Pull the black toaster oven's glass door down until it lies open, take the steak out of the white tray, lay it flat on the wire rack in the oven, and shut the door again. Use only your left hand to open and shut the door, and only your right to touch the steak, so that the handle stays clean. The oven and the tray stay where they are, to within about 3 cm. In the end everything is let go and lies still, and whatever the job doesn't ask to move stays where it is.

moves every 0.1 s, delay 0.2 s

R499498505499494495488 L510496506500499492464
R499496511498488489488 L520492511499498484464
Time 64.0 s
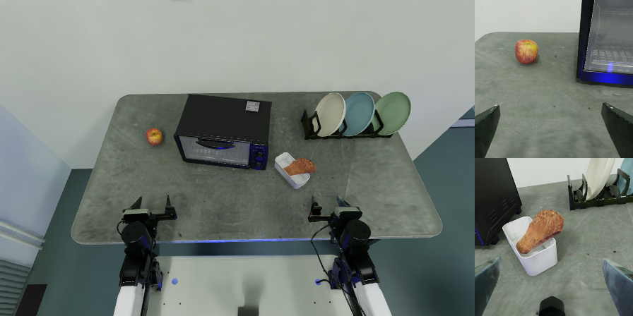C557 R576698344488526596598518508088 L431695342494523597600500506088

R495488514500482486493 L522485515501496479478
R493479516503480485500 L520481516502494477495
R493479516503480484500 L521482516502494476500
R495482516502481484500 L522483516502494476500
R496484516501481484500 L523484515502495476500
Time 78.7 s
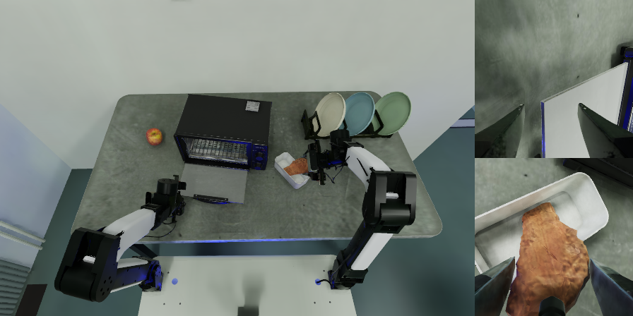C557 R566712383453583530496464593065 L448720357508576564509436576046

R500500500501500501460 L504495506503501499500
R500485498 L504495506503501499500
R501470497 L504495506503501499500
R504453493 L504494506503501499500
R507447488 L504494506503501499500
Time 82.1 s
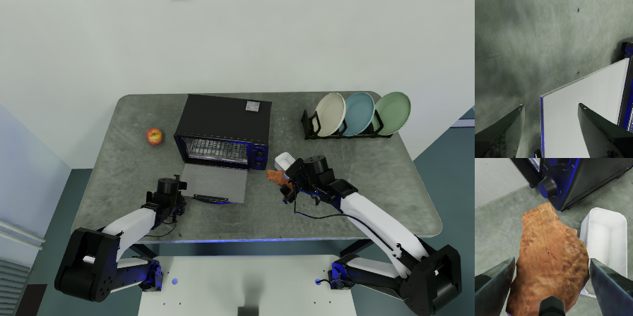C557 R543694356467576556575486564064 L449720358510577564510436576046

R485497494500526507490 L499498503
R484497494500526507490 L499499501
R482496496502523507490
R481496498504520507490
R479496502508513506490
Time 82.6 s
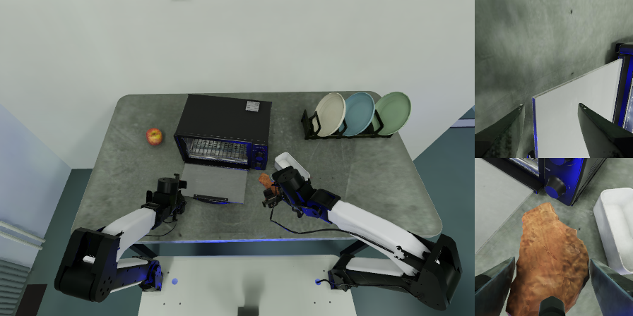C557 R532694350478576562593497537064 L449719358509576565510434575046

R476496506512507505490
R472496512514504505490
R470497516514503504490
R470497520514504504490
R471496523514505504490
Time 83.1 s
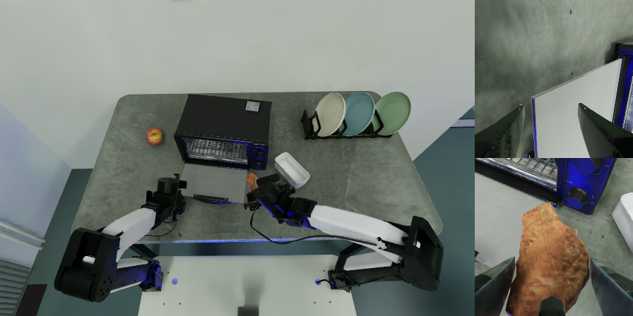C557 R519697350478567570595499531064 L449719358509575565510434575046

R473495527513508503490
R475495528512511502490
R477497530512512502490
R479498530511512502490
R480499531511513502490
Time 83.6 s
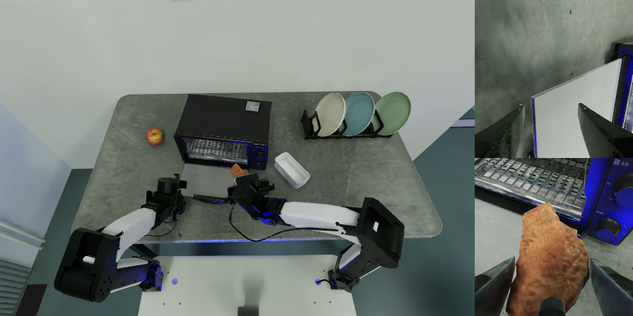C557 R504699360482556581597497524064 L449719358509575565510434575046

R481499531511513502490
R483500531511513502490
R483499531510513502490
R486499532510513502490
R489500532510513501490
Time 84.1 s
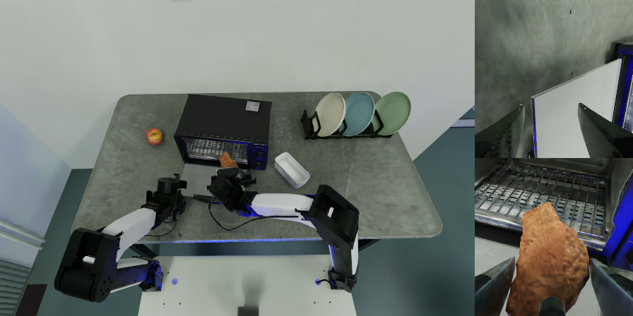C557 R491702375494545589600498508064 L449719358509575565510434575046

R493501534509512500490
R495501534507510500490
R499500535505509500490
R501501535504508499490
R504502535503507498490
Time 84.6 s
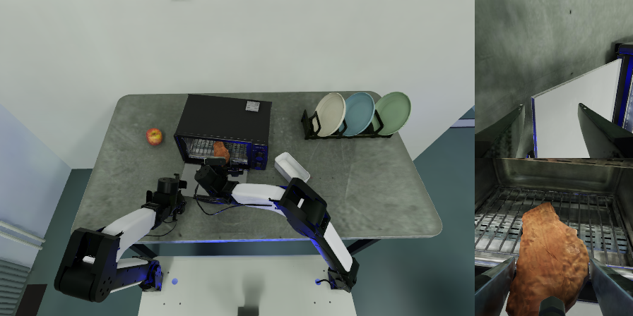C557 R485704390503539592600500497064 L449719358509575565510434575046

R505503532503506498490
R505503523502505498490
R504503518502504498490
R503504515502504498490
R504504515502504498490
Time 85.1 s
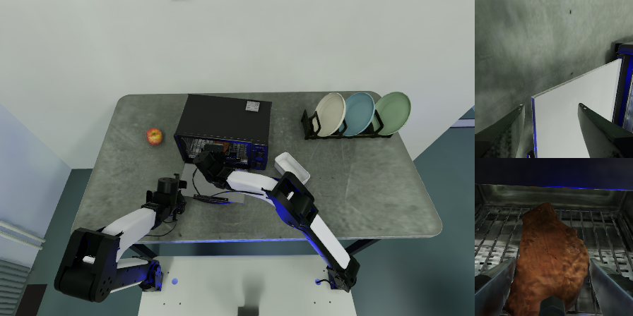C557 R485705404509537593600500491064 L449719358509575565510434575046

R504504513501504498490
R504502509501503499490
R504504505501503499490
R504507503502503499490
R504509502502502499490
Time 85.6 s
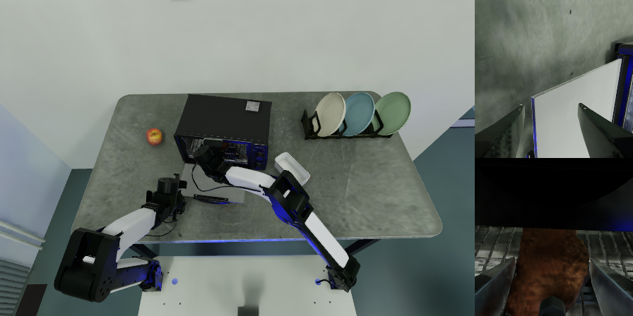C557 R485706408510537592599499490064 L449719358509575565510434575046

R504509502502502499490
R504507502502503499490
R503504501502503499490
R503501501502503499490
R504501501502503499490
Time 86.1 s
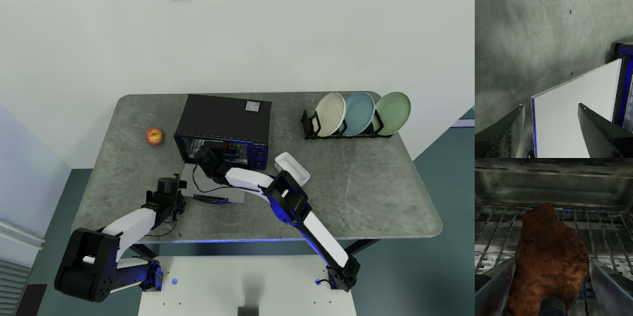C557 R485709409510537592599499490064 L449719358509575565510434575046

R504501501502503499490
R504501501502503499490
R504500500
R503501500
R502501500
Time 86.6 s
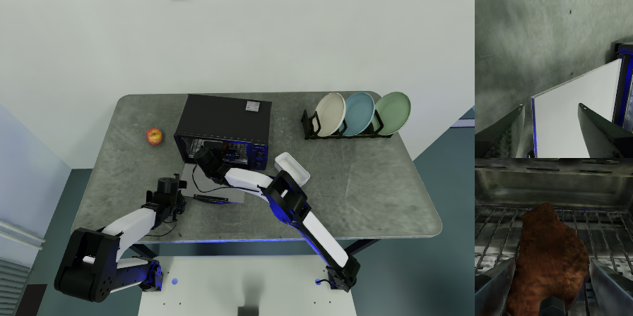C557 R485709409511536593599499488064 L449719358509575565510434575046

R502501500
hold
hold
R501501500500500500524
R501501500500500500524
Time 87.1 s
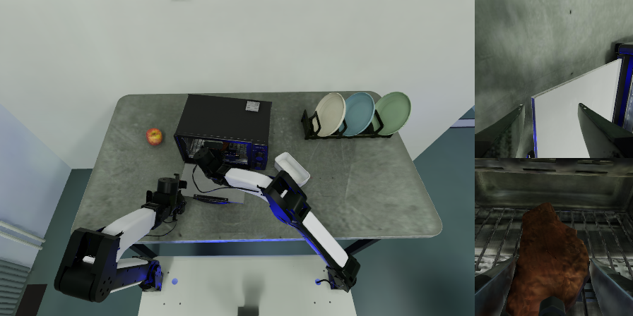C557 R485709409512535593599499487066 L449719358509575565510434575046

R500500500499500500519
hold
R498499500
hold
hold
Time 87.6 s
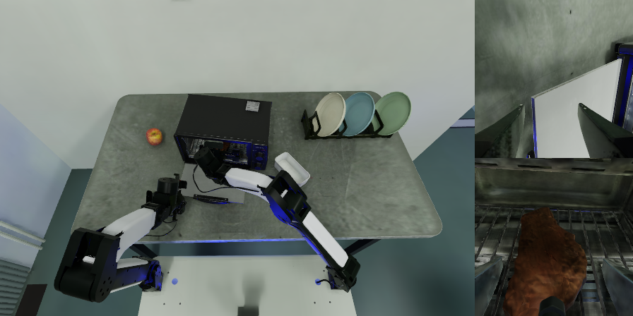C557 R486709409513536593599497487087 L449719358509575565510434575046

R498494495
R498488489501499500500
R496487477
R495487469503499501500
R496490465503499501500
R497489465504499501500
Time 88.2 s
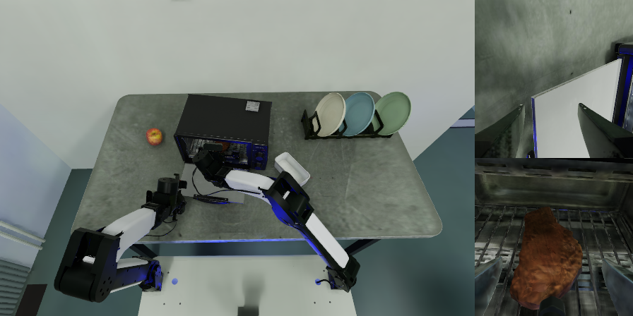C557 R485707401511535593599497489087 L449719358509575565510434575046

R500486466504499501500
R502483466504500501500
R506479468502496501500
R510477469501492501500
R507481479501493501500
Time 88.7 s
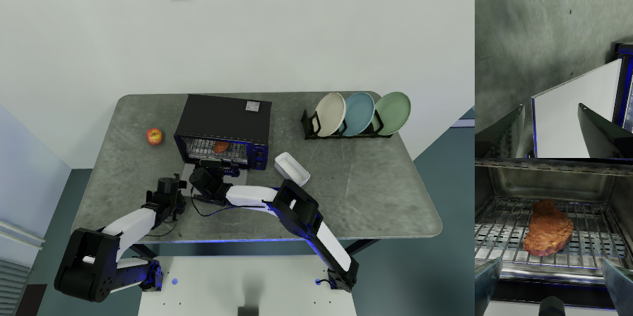C557 R485701384507532595600497493087 L449719358509575565510434575046

R507481481500492501500
R511480477499490500500
R511476477499490500500
R512471472499488501500 L500488502504500499500
R517469466498485500500 L500476504508500498500
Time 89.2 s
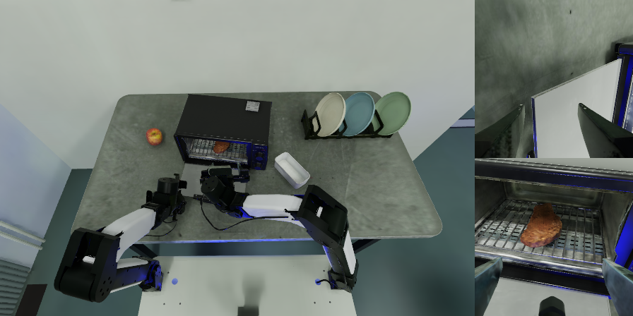C557 R491691373494532594600499506087 L449719358509575565510434575046

R519466463498484499500 L501460508510500498500
R518466463498484499500 L502446512510500498500
R510482477498490498500 L503444520511500498500
R503495491499495498500 L504450525510500498500
R501504498499498498500 L504455527510500499500
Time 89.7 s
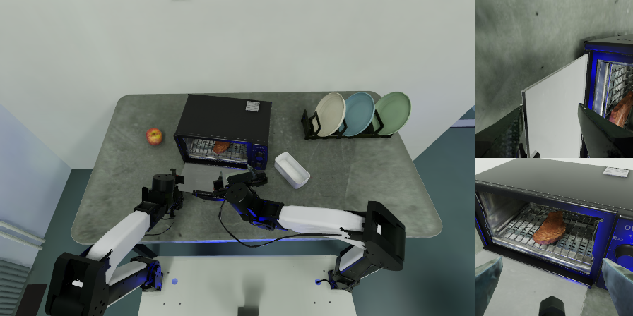C557 R499676358474534590596501527087 L449703361510568572509427568046

L503466521508500499500
L503470523508500499500
L504470527508500498500
L504467530509500498500
L506468534510500498500
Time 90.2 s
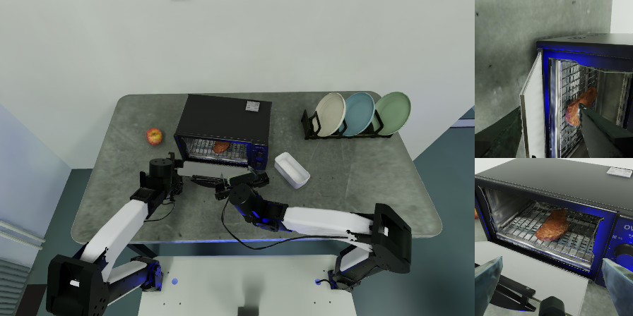C557 R499677357473536590596499529087 L451691370510563577508422562046

L506470537511500498500
L505474534511500498500
L505480530510500498500
L505484526509501498500
L504487523507501498500
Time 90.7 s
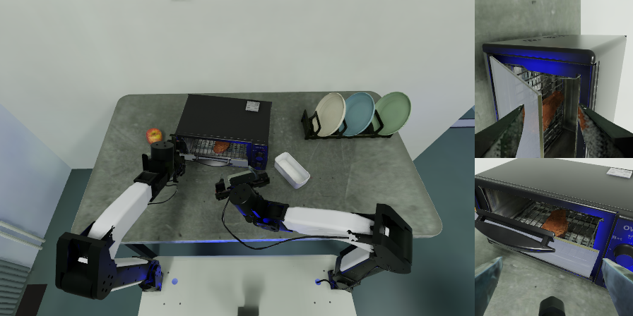C557 R499677357473536589596499529087 L453682384511553584507415553046

L503490517505501499500
L503492514504501499500
L503493513503500499500
L502494512503500499500
L502495510
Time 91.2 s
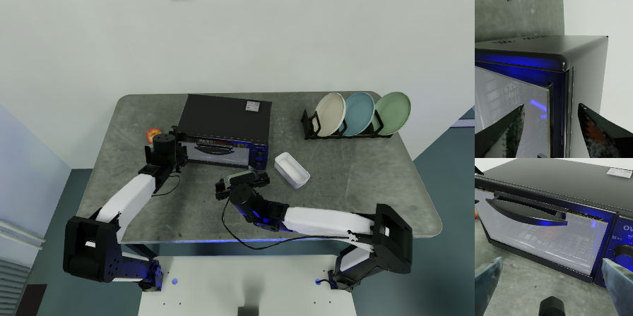C557 R499677357473536589596499529087 L454680392512548587506412548046

L502495510
L502496510
L501496509502501499500
L501497506
L501497504
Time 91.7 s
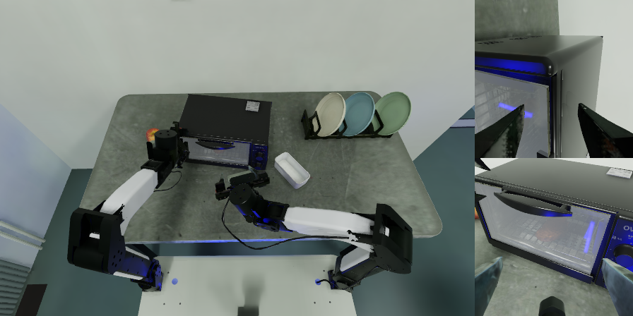C557 R499677357473536589596499529087 L454679396512547588506412547046

L501497504
L501497504
L501497504
L501497504
L501497504
L501497504
L501497504
L501497504
L501497504
L501497504
L501497504
L498486487502500500540
L496474470502500500540
L494470459500500500528
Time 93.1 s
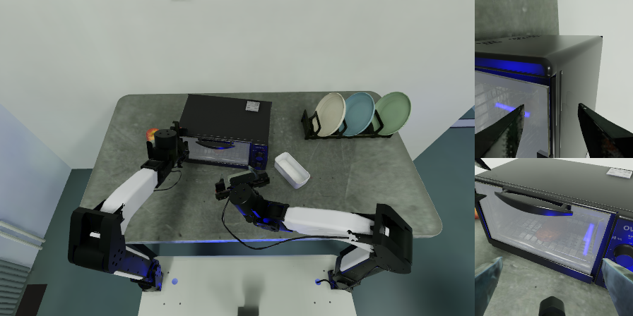C557 R499677357473536589596499529087 L454678394512546588506411546060

L493476457498500500510
L496491472497500500500
L499501489
L500506497
L500504498
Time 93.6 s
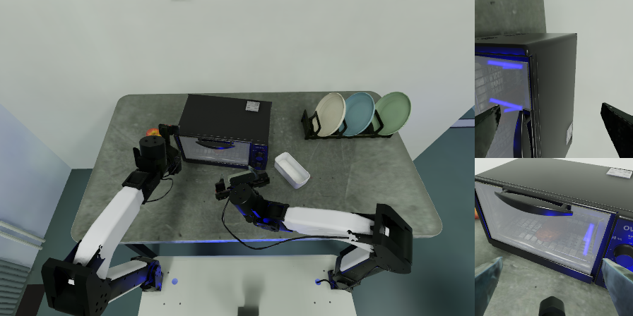C557 R499677357473536589596499529087 L452666381513544589506410544087

L500502498
L500502498
L500502499
hold
hold
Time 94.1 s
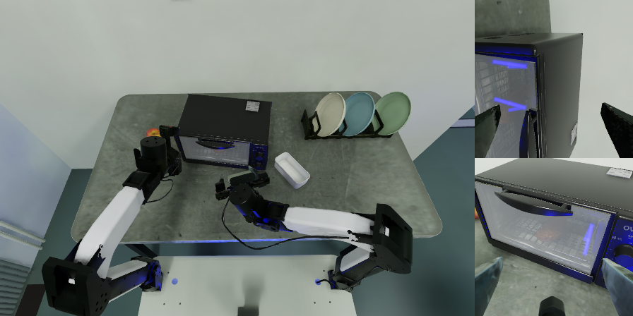C557 R499677357473536589596499529087 L452667380512545588505411545087

hold
hold
hold
hold
hold
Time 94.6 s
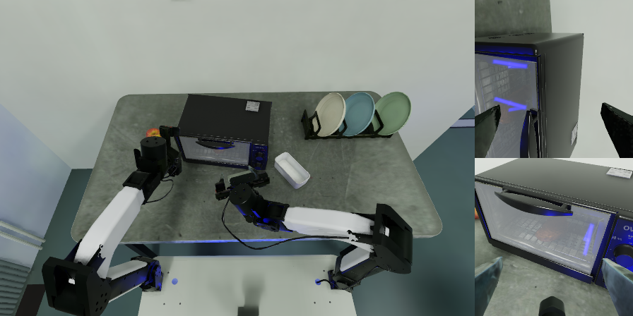C557 R499677357473536589596499529087 L452667380512545588505411545087

hold
hold
hold
hold
hold
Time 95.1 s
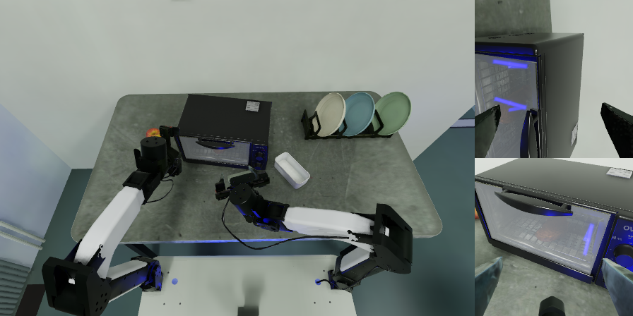C557 R499677357473536589596499529087 L452667380512545588505411545087

hold
hold
hold
hold
hold
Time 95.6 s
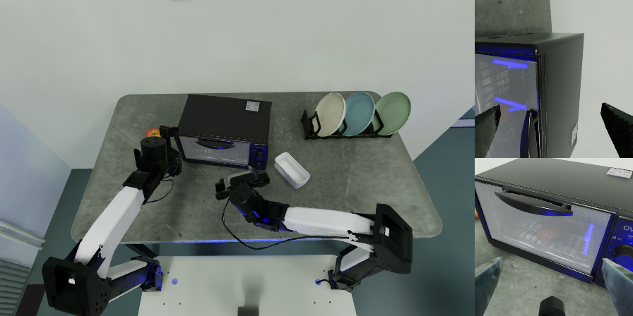C557 R499677357473536589596499529087 L452667380512545588505411545087

done
